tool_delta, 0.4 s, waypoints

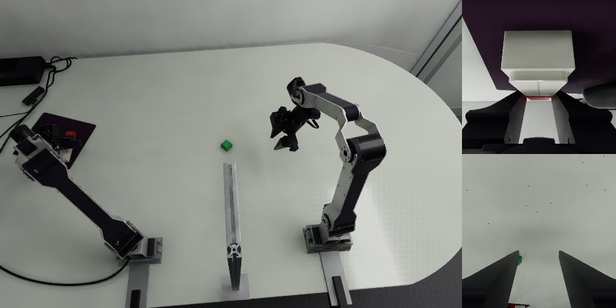R 136 812 523, -42 91 -6, 14 0 -99, 48. L -644 895 602, -3 67 74, -100 0 -4, 31. Camera 913, -2 86 51, 100 2 0

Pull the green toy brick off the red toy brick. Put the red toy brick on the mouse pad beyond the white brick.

R500500500500500500501 L497500497500500500515
